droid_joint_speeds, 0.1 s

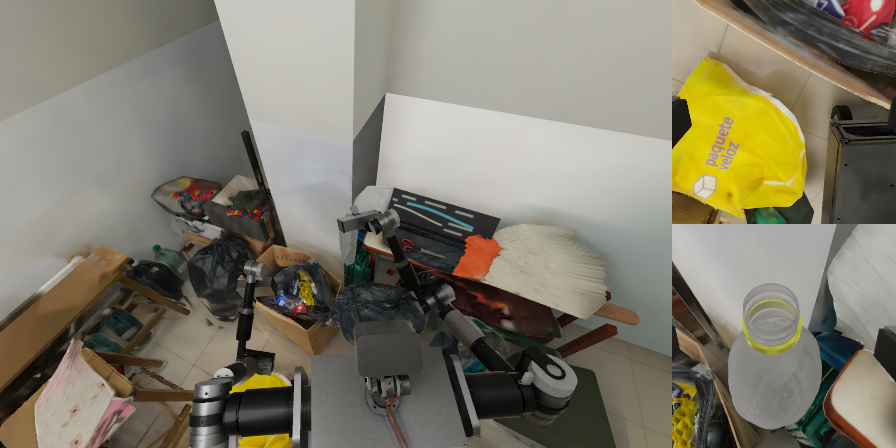R joints 159 -109 -108 -72 0 95 14, 675 0 581, 73 18 -66, 24 -97 0, 79. L joints -110 -88 102 -111 -11 130 -17, 464 407 298, -1 -4 -100, -1 -100 4, 82. Camera -88 80 1476, 63 -1 -77, -6 -100 -3

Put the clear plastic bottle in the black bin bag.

[-0.02, 0.00, -0.01, 0.11, -0.01, -0.15, 0.00, 0.14, 0.00, 0.00, 0.00, 0.00, 0.00, 0.00, 0.00, 0.00]
